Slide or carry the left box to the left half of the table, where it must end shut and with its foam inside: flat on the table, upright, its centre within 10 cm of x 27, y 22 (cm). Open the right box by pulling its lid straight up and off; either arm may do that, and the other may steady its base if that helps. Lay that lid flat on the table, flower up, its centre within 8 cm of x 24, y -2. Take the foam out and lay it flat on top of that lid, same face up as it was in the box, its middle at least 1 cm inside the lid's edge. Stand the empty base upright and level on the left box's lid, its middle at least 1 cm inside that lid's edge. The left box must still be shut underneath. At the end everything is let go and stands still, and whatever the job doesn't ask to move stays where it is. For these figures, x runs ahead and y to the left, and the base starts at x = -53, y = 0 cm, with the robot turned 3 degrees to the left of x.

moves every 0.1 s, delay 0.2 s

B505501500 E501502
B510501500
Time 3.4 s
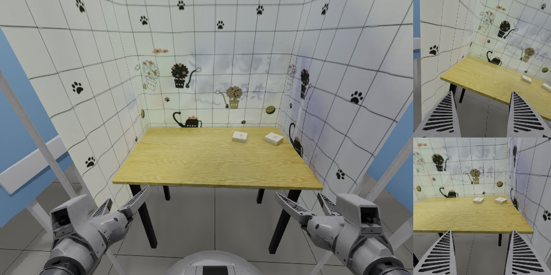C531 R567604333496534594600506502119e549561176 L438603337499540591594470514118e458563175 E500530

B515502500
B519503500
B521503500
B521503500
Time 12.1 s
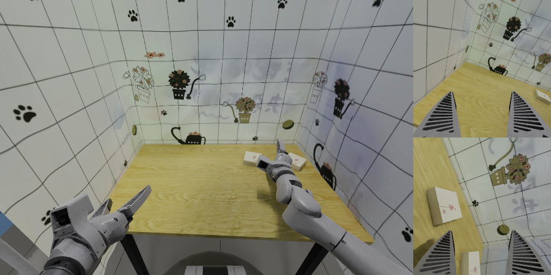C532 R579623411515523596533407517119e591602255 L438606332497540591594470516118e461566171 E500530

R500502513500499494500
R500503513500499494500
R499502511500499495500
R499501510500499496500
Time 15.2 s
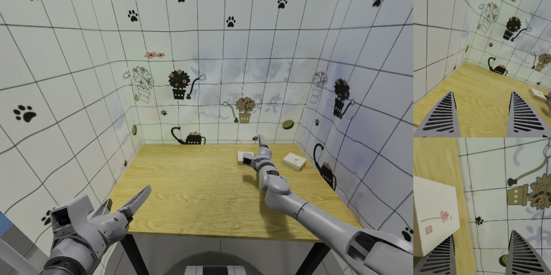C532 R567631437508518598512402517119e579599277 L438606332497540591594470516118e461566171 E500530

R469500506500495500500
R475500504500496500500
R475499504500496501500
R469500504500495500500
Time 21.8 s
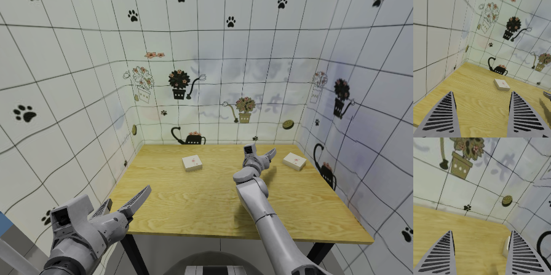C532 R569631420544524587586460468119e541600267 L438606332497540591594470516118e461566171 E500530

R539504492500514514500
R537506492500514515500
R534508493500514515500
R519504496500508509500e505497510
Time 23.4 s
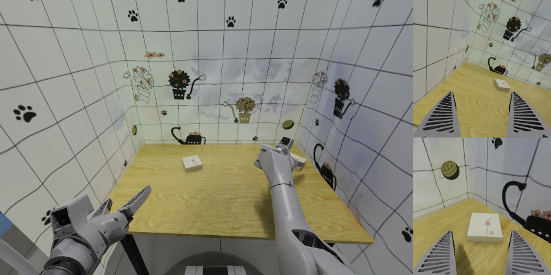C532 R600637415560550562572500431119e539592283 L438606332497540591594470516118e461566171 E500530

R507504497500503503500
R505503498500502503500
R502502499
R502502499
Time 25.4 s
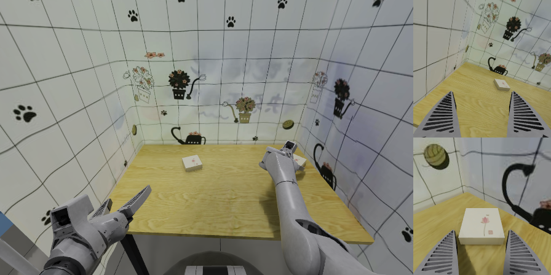C532 R606646418560553560570502429106e543590288 L438606332497540591594470516118e461566171 E500530

R502500499500500499495
R501500499500500499495
R500499500501500500495
R500500500500500500495
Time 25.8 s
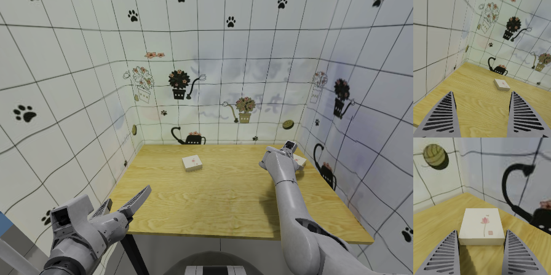C532 R607646418560553560570502428099e543590289 L438606332497540591594470516118e461566171 E500530

R500496500500500500495
R500492500500500500495
R500488500500500500507
R499488500
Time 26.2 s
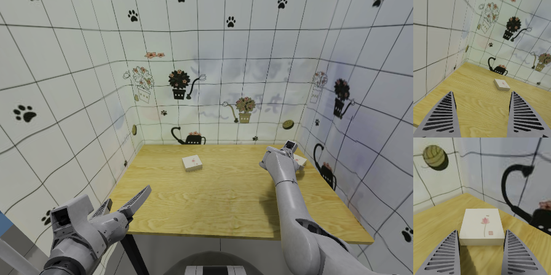C532 R607645418560553560570503428098e543590289 L438606332497540591594470516118e461566171 E500530

R498487501
R498485502
R498480502
R498476502
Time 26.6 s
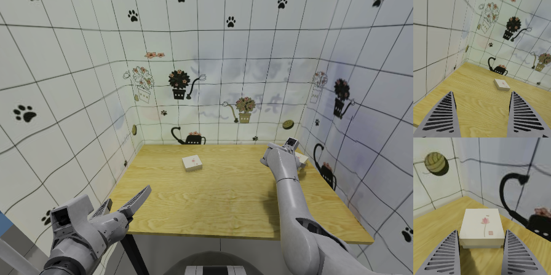C532 R607642418560553560569502428098e543590289 L438606332497540591594470516118e461566171 E500530

R497483502
R497493502
R497498501
R497499501
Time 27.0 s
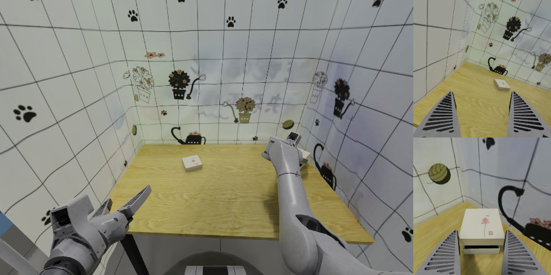C532 R608635418560553560569502428098e542589289 L438606332497540591594470516118e461566171 E500530

R497499501
R497499501
R498499501
hold
hold
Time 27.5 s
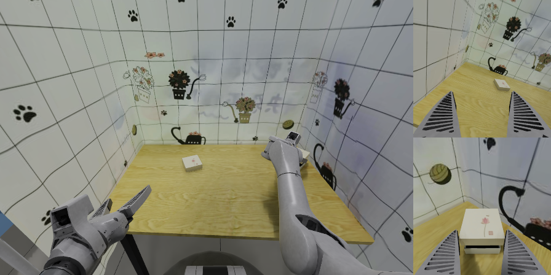C532 R607634418560553560569502428098e542589289 L438606332497540591594470516118e461566171 E500530

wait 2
R484501500500495500500
R469502499500489500500
R465505496500487500500
R467506494499487500500
R466506495499487500500
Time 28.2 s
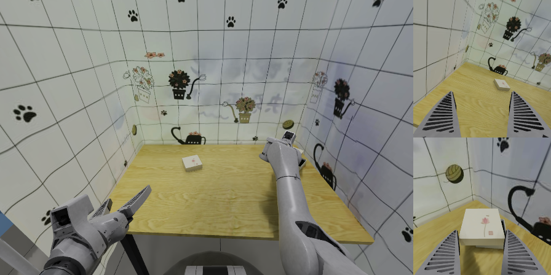C532 R598633419554553566576503435098e541591285 L438606332497540591594470516118e461566171 E500530

R467505495500488499500
R467505495500488499500e513514479
R466506495499487500500e516514482
R472505494499488499500
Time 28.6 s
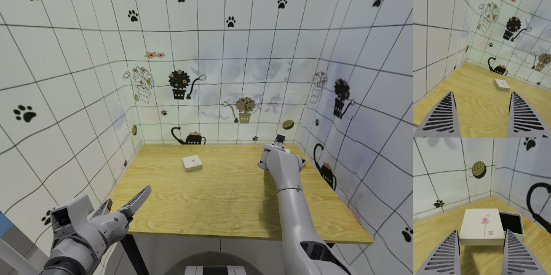C532 R584634417541552575587503451098e543596277 L438606332497540591594470516118e461566171 E500530

R470504495500487499500
R466504496500487500500
R468505496499487500500
R467504496499487500500
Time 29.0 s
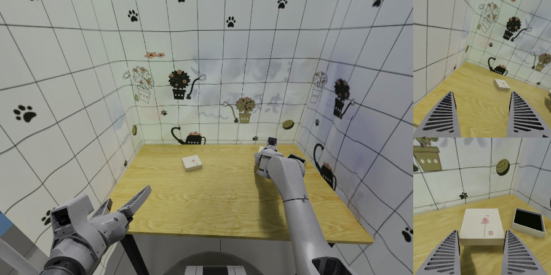C532 R570635415526552581595503467098e548601271 L438606332497540591594470516118e461566171 E500530

R467503496500487499500
R467503496500488499500
R467504496500488499500
R466504497500487500500
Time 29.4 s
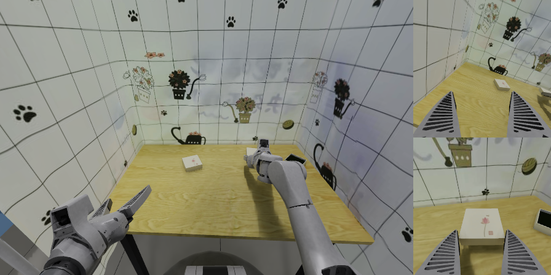C532 R556636414511553584599503486098e552603268 L438606332497540591594470516118e461566171 E500530

R467504497500487500500
R468503497500487499500
R467502497500487499500
R472500499500489500500
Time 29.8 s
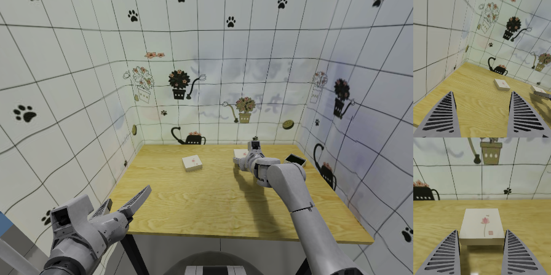C532 R542637412495553585600503504098e557604266 L438606332497540591594470516118e461566171 E500530

R482500500500493500500
R490508500500496499500
R493514499500497500500
R496514500500498500500
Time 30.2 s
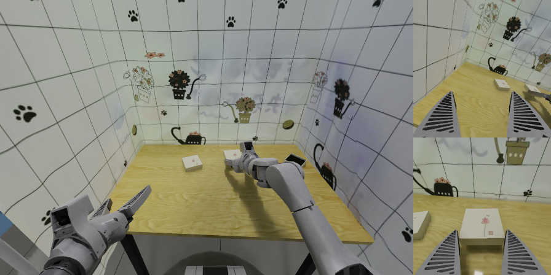C532 R532637411484553583598503517098e561604267 L438606332497540591594470516118e461566171 E500530

R498514500500498499500
R498512500
R500509500
R499508499500499500500
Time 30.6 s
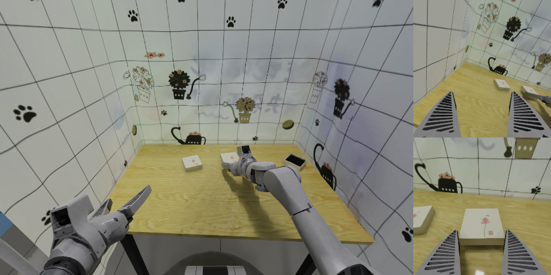C532 R530642411481553583598503521098e562604267 L438606332497540591594470516118e461566171 E500530

R499508499
R500508499
R499507499500499500500
R499506499
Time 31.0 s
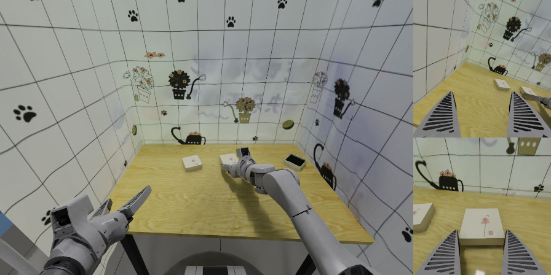C532 R529644411480553583598503522098e563604266 L438606332497540591594470516118e461566171 E500530

R501505500
R501503500
R502502500
R502501500
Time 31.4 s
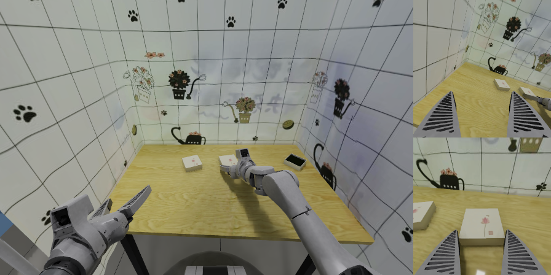C532 R528646411479553583597503522098e563604266 L438606332497540591594470516118e461566171 E500530

R502501500
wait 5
R500500500500500500522
R500500500500500500522
R500500500500500500514
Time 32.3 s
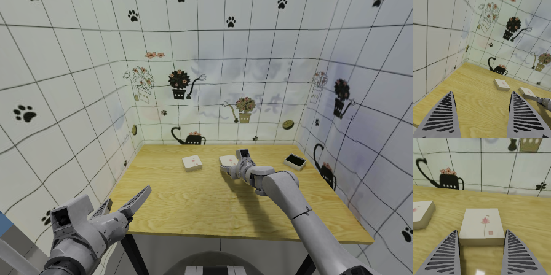C532 R528646411479553583597503522098e563604266 L438606332497540591594470516118e461566171 E500530

hold
R503480490
R507460481
R521465486502506499500
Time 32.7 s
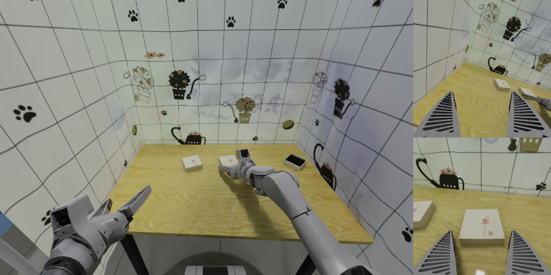C532 R528645410479553582597503523118e563605265 L438606332497540591594470516118e461566171 E500530

R531481494503511499500
R529492497502511499500
R530495500503511499500
R535496502504513499500
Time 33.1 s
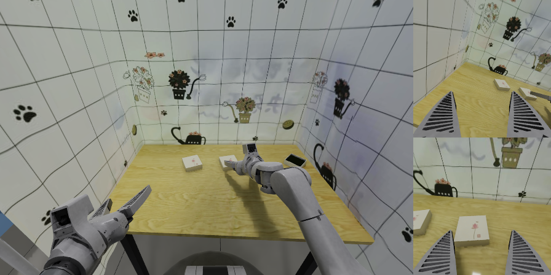C532 R537634406488551585599501514118e562605261 L438606332497540591594470516118e461566171 E500530

R532497503504512500500
R531499503504512500500
R536500503504514499500
R532500502503512499500
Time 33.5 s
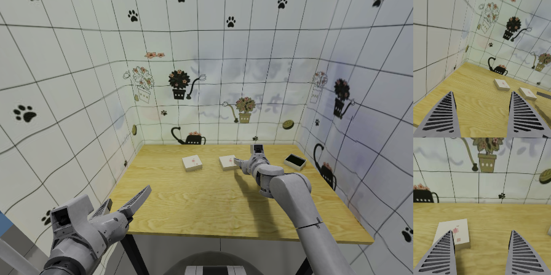C532 R548633408502546589600499498118e558606258 L438606332497540591594470516118e461566171 E500530

R532500502503512500500
R537499503504514499500
R532500503503512499500
R531500503503512500500
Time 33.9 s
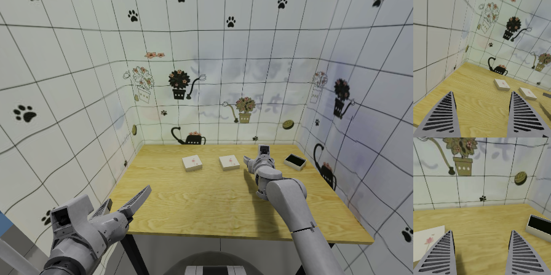C532 R561633409519541589598498480118e554606257 L438606332497540591594470516118e461566171 E500530

R537497504504513499500
R532498504504512499500
R532500504504512499500
R536501504505513499500
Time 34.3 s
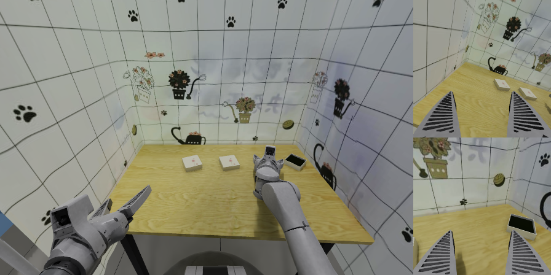C532 R573634411535537586593498464118e550605258 L438606332497540591594470516118e461566171 E500530

R532501504504512499500
R531504504504512500500
R533505504504512500500
R531505504504512499500
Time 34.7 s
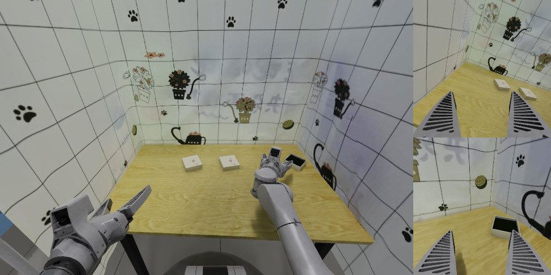C532 R585635412549531581586499449118e548603262 L438606332497540591594470516118e461566171 E500530

R519501503502507499500
R515501503502506500500
R518502502502506500500
R516502502502506500500
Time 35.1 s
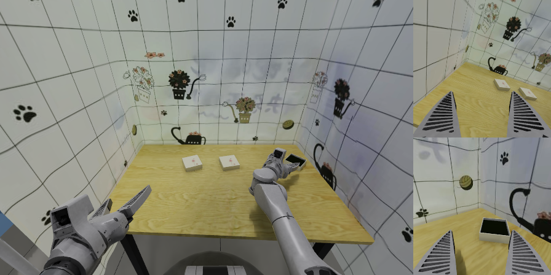C532 R594638414559528576579500438118e546601269 L438606332497540591594470516118e461566171 E500530

R514500502502505500500e494493513
R511500502502504500500
R506501502501503500500
R507501501501503500500
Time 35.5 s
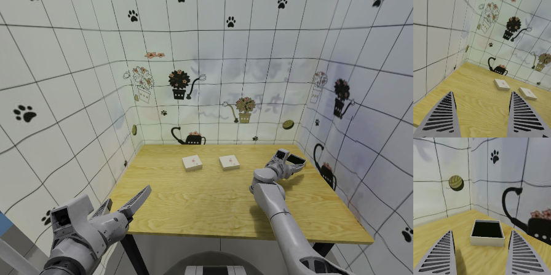C532 R600639415565525572574501433118e545599273 L438606332497540591594470516118e461566171 E500530

R508500501501503500500
R508500501501503500500
R508499501501503500500
R507499500
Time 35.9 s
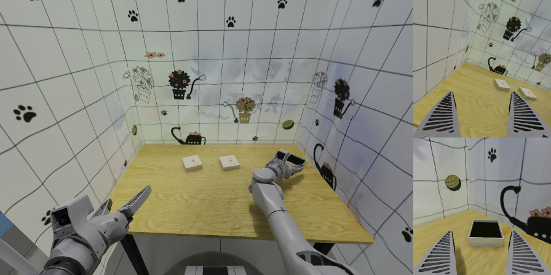C532 R602640416567524570572501431118e544598276 L438606332497540591594470516118e461566171 E500530

R505499500
R504499500
R503498500
R503498500
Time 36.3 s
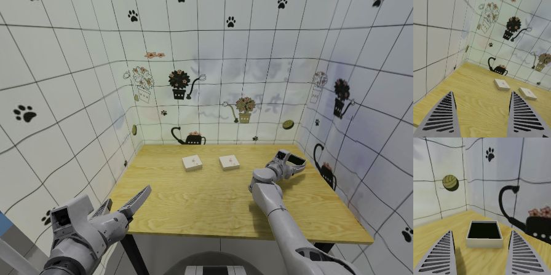C532 R603641416568524569571502430118e544597277 L438606332497540591594470516118e461566171 E500530

R503498500
R502498500
hold
hold
hold
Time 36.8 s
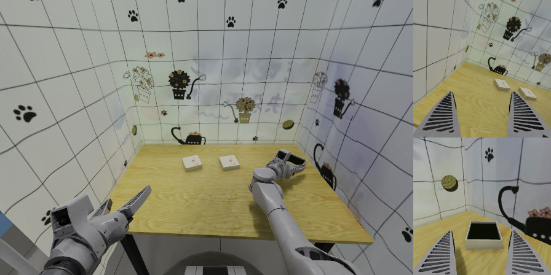C532 R604640416568524569571502429118e545597278 L438606332497540591594470516118e461566171 E500530

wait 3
R508512504500501501495
R516523509500501501495
R513520509500500500495
R508511508501499500495
R503505505501499500495
R501502501500500500495
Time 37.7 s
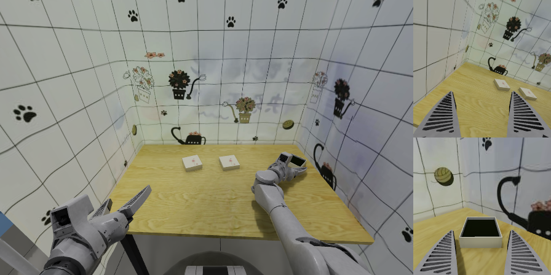C532 R608647418569524568570502429112e546595283 L438606332497540591594470516118e461566171 E500530

R499501500500500500495
R499501500500500500495
R499501500500500500495
R499501500500500500495
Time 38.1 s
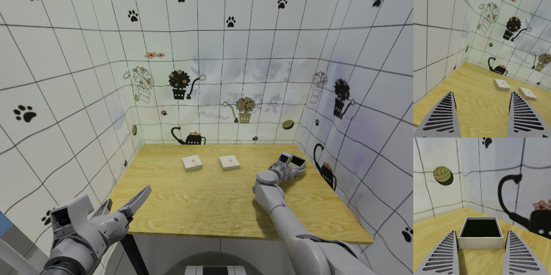C532 R609647419569524569570502429104e547594284 L438606332497540591594470516118e461566171 E500530

R499501500500500500495
R499500500500500500495
R500500500500500500495
R500500500500500500495
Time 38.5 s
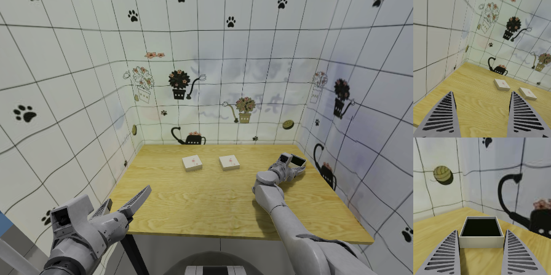C532 R609648419569524568570502429097e547594284 L438606332497540591594470516118e461566171 E500530

R492486501504497505495
R485472501508494509495
R479480498508491511507
R477494497507489512500
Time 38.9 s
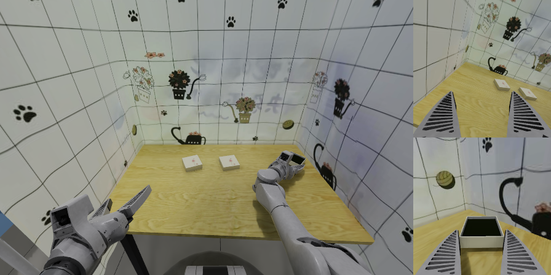C532 R607643420566524571572509431095e547596281 L438606332497540591594470516118e461566171 E500530

R476499497506488512500
R476497497506488512500
R477497497507488512500
R477496497507488511500
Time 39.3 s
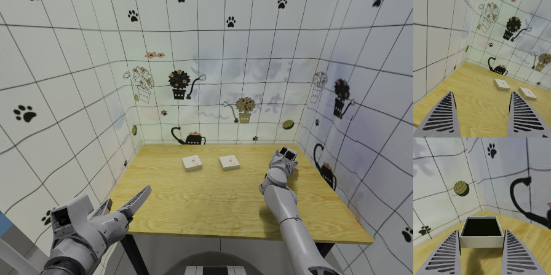C532 R597637420549526583578529445095e547601269 L438606332497540591594470516118e461566171 E500530

R477497497506488511500e512508479
R477496498506488512500e513507482
R478496498506489513500
R478497498505490513500
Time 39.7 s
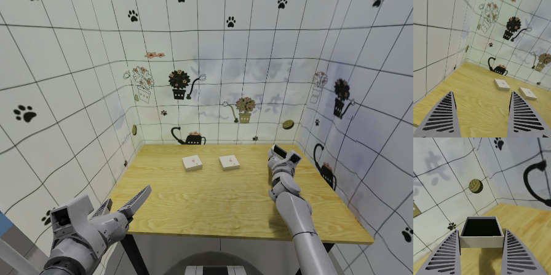C532 R587635420529524593579548462095e550604261 L438606332497540591594470516118e461566171 E500530

R478499498504490514500
R479499499504490515500
R480500499503491516500
R480501499501492516500
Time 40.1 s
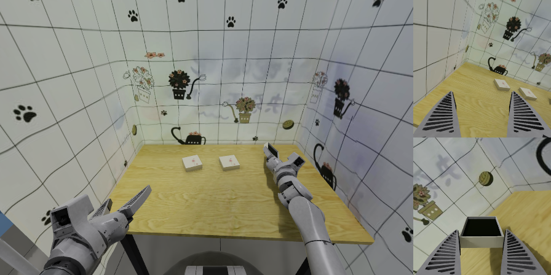C532 R578633419511521597572566478095e553605257 L438606332497540591594470516118e461566171 E500530

R480502499501492516500
R480499500502491516500
R489501500500498522500
R497501500498504528500
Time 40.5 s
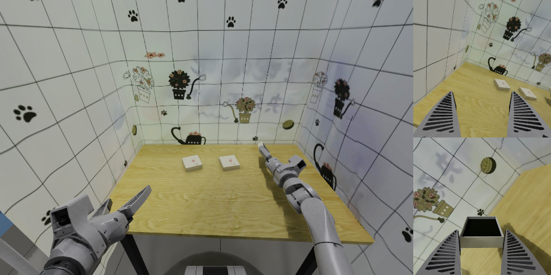C532 R570632418494519598556582487095e554605258 L438606332497540591594470516118e461566171 E500530

R495500500497506532500
R495500501497506533500
R495500501498506532500e488495507
R495500501498506531500e492497504
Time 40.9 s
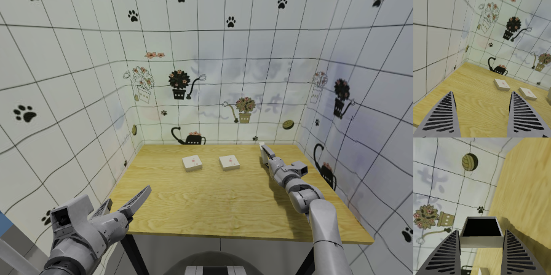C532 R570632418492520598519597482095e549603262 L438606332497540591594470516118e461566171 E500530

R499502500497506528500
R500501500497506526500
R499500501498505525500
R499499501498505524500e498500499
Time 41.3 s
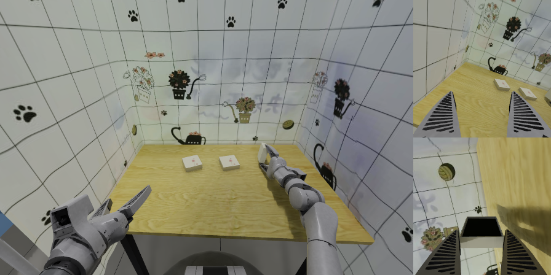C532 R569631418492520598476595478095e545602264 L438606332497540591594470516118e461566171 E500530

R499499501498505523500e501502495
R501505498497505520500
R492504500498504515500
R485501503499502511500e495500495
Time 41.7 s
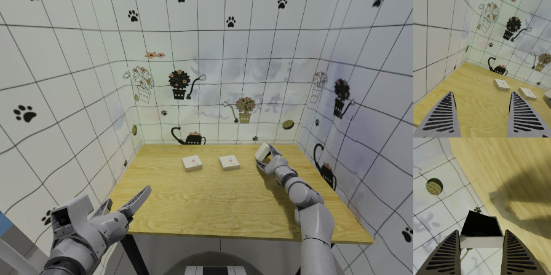C532 R569629419492521597444580478095e542601265 L438606332497540591594470516118e461566171 E500530

R483498504500501508500e501503492
R493503500499501503500
R494504499499501503500
R491500500500501504500e505504492
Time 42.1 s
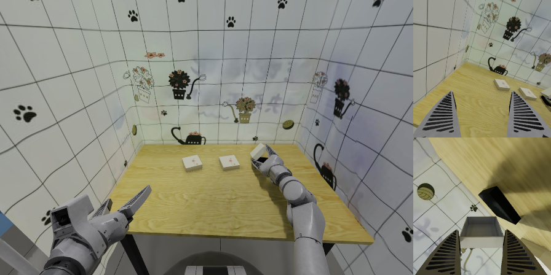C532 R564629420491521597432571479095e541600264 L438606332497540591594470516118e461566171 E500530

R489499501500501504500e508506490
R498503499
R498501500500501502500
R494499501
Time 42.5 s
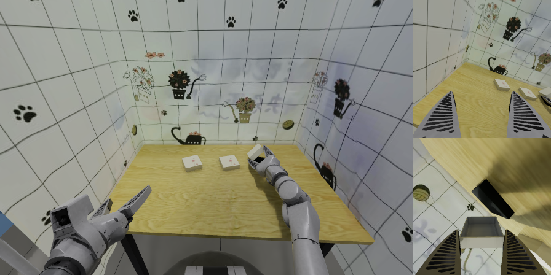C532 R561630421492521597429567479095e542601262 L438606332497540591594470516118e461566171 E500530

R493500501500500503500e510505492
R492500501499500503500e513507491
R501504498
R502500499
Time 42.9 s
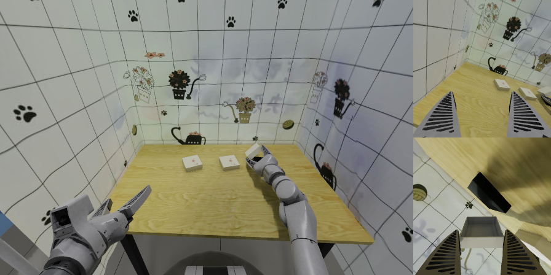C532 R558629421491521597426564479095e543602261 L438606332497540591594470516118e461566171 E500530

hold
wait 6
R489488499502498492500
R479476498504496484500
R479479497504495482500
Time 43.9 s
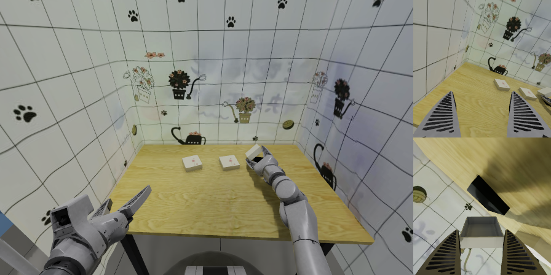C532 R558629421491522597427565479095e545603259 L438606332497540591594470516118e461566171 E500530

R483488497504495482500e516506489
R485495498504494481500e520507491
R489499498504495480500
R486499498504495480500
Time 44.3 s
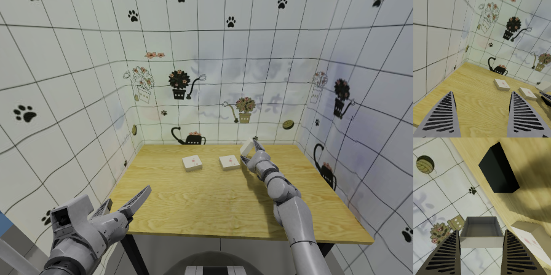C532 R548622420489517598447582479094e547604255 L438606332497540591594470516118e461566171 E500530

R482501497504494481500
R483501498503494481500
R483502498503494481500
R482500498504494481500
